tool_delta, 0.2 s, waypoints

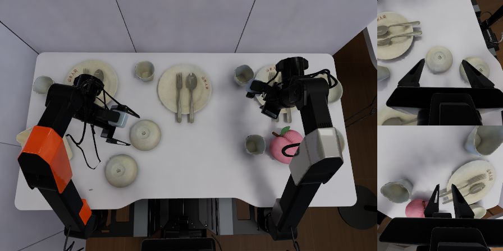R 273 745 251, -13 97 19, 41 -12 90, 25. L -166 742 156, 69 70 -19, -26 -1 -96, 93. Camera 850, 2 97 23, 100 -2 0

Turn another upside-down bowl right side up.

R524485499501503498501 L494498500500499500501
